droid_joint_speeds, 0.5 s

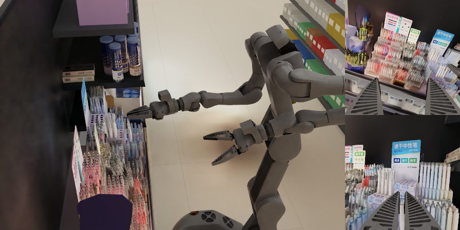R joints -82 -8 -14 -116 3 -11 2, 635 -67 278, 96 30 2, 29 -95 4, 12. L joints 166 17 -16 -168 -36 -3 14, 316 263 302, 95 1 -32, 11 -95 28, 119. Camera 621 1561 1385, -10 -82 -56, -99 12 0

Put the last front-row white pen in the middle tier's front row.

[-0.28, -0.04, 0.13, -0.83, 0.10, -0.71, 0.01, 0.75, 0.00, 0.00, 0.00, 0.00, 0.00, 0.00, 0.00, 0.01]
